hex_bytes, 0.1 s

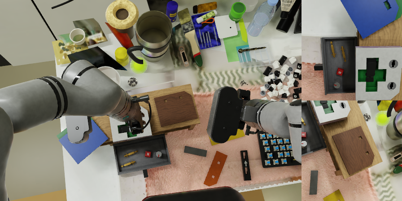R 191 758 195, -10 94 33, 17 -31 94, 33. L -25 798 176, 22 97 5, -18 -1 98, 14. Camera 989, 0 96 27, 100 0 0

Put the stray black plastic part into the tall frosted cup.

8008008008008008007EE83080183D7FF85D7F8A7F
